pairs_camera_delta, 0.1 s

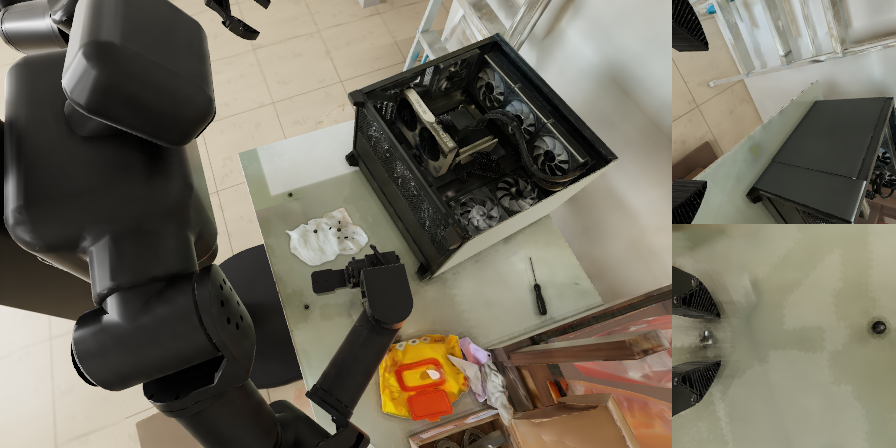R 76 178 941, 0 38 92, -15 -91 38, 37. L -180 -526 967, 80 35 48, -18 91 -37, 105. Camera 952, 0 -38 -92

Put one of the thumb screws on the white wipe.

R: position x=-1 y=+1 z=+4 rotation rx=+0.0 ry=-0.1 rz=+0.0 grip=-2
